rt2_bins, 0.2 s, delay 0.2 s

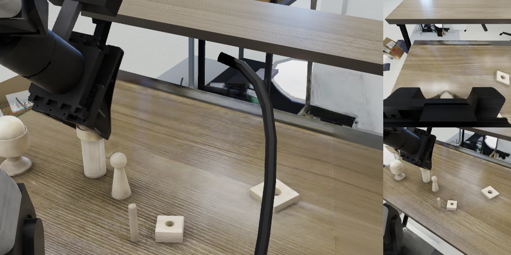R 262 119 69, 72 1 -69, 1 -100 0, 37. Camera -161 -277 402, 74 44 -51, 51 -86 0

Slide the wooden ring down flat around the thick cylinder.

0 126 126 124 127 130 128 144
